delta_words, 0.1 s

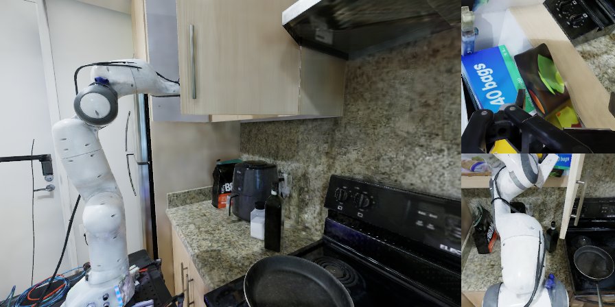R 132 -133 832, 80 59 -13, -53 79 31, 88. Camera 539, 0 13 99, 100 1 0

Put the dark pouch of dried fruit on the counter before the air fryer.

R left 2 down 4 near 13 tipnear 8 ccw 3 tipright 3 open 1
